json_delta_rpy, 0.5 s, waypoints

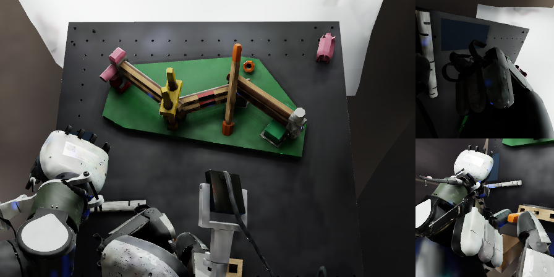R 285 34 201, 16 -2 -99, -16 -99 0, 9, tips 41 88 63, 42 53 68, 23 74 2, 36 73 -13, 47 71 -29. L 388 200 57, -8 0 -100, 100 -1 -8, 27, tips 35 -98 76, 32 -43 79, 25 -73 17, 41 -70 5, 56 -67 -8. Camera 153 -24 854, 38 1 -93, -4 -100 -3

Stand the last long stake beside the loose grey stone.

{"right": {"position": {"x": 140.7, "y": -82.0, "z": 55.1}, "rotation": {"roll": -0.3, "pitch": -17.5, "yaw": -9.3}, "grip": 0.00, "little": {"little_x": -0.1, "little_y": 0.0, "little_z": -0.1}}, "left": {"position": {"x": 0.1, "y": 0.2, "z": 0.1}, "grip": 0.25, "thumb": {"thumb_x": 0.0, "thumb_y": -0.1, "thumb_z": 0.0}, "index": {"index_x": 0.0, "index_y": 0.9, "index_z": 0.3}}}
